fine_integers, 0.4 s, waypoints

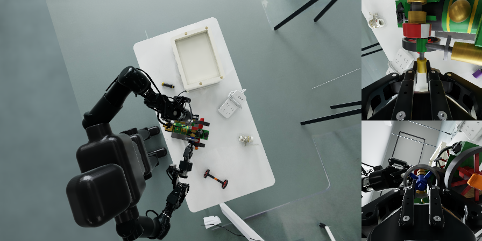R 366 -5 197, 52 86 1, 23 -13 -96, 24. L 427 122 208, 45 -22 -87, -75 43 -50, 17. Camera 334 84 1414, 1 4 -100, 95 -32 0
36642,-534,19714,-15859,2171,-6363,2409,42750,12165,20756,-14071,24056,-6211,1651

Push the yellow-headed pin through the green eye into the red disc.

36638,-564,19702,-15858,2177,-6359,2048,41971,10813,20832,-13987,24331,-6327,0
